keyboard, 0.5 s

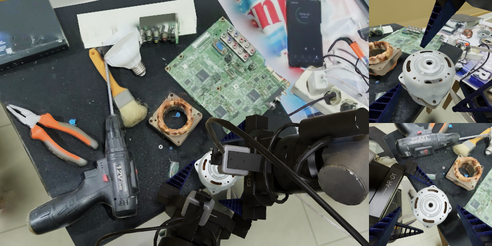R 69 955 130, -64 77 4, 5 0 100, 103. L 63 1005 127, 40 33 85, 91 -7 -40, 103. Camera 1022, 0 98 22, 100 0 0

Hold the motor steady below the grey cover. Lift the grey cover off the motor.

R> a6 f7 w1 x4 L> a2 x66
